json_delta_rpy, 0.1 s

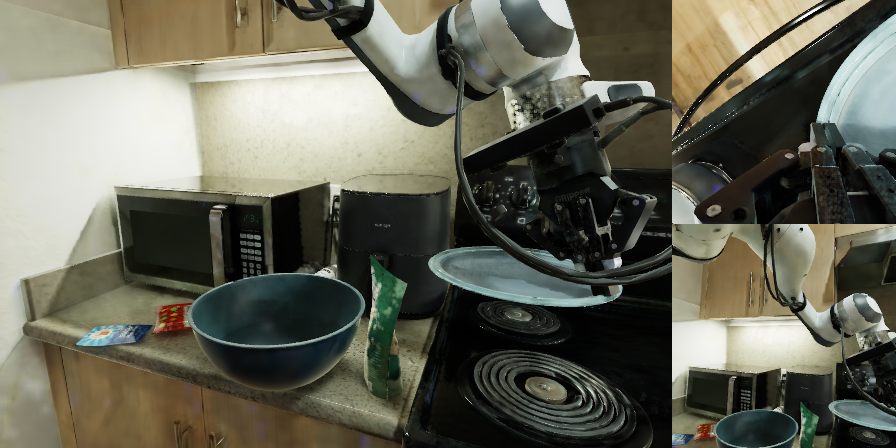R 454 -429 253, -22 -33 -92, 50 77 -40, 5. Camera -19 -323 406, 89 39 -22, 40 -92 0

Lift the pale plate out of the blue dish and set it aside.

{"arm": {"position": {"x": 2.0, "y": -7.1, "z": -25.4}, "grip": 0.00}}
